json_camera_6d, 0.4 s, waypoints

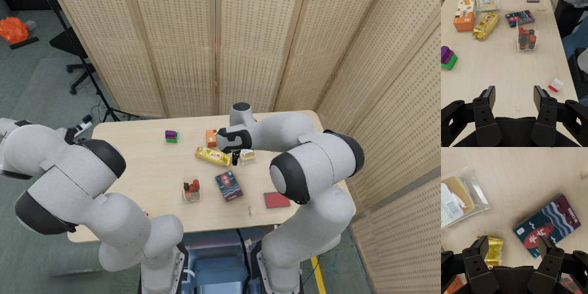R 77 53 1152, -1 64 76, -20 75 -63, 65. L -497 55 959, 67 35 66, 9 84 -54, 51. Camera 1131, 2 -55 -84
{"right": {"position": [0.077, 0.053, 1.152], "rotation": [0.980, 0.157, -0.119, -0.197, 0.749, -0.633], "gripper": 0.065}, "left": {"position": [-0.497, 0.055, 0.959], "rotation": [0.739, -0.417, -0.529, 0.087, 0.837, -0.540], "gripper": 0.051}}

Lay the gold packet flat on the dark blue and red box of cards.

{"right": {"position": [0.020, 0.019, 1.175], "rotation": [0.962, 0.228, -0.149, -0.272, 0.765, -0.585], "gripper": 0.074}, "left": {"position": [-0.497, 0.055, 0.959], "rotation": [0.739, -0.416, -0.530, 0.085, 0.838, -0.539], "gripper": 0.051}}
